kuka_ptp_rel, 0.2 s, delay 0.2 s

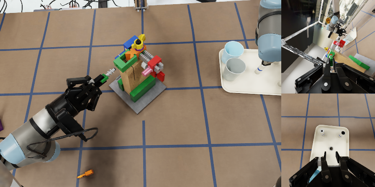R joints 77 -65 98 231 -109 75, 623 -477 107, 0 -34 -94, -100 -1 0, 37. L joints -75 -124 -141 -276 27 -299, 478 117 247, 67 -74 0, -38 -34 -86, 10. Camera 170 -22 809, 41 3 -91, -2 -100 -4

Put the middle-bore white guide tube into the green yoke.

R: PTP_REL {A1 -0.76, A2 1.21, A3 1.06, A4 -2.53, A5 0.08, A6 -0.80}
R: GRIP(37.5)
L: GRIP(0.0)
